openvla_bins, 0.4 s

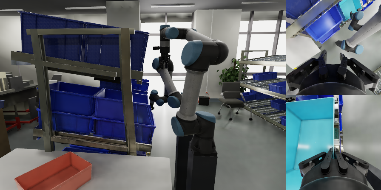R 58 194 1933, -24 78 57, 97 26 5, 3. L 171 -222 1275, 4 93 36, 62 -30 72, 50. Camera 718, 0 -98 -22

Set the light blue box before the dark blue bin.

127 128 128 128 128 128 129 128 128 128 128 128 128 151
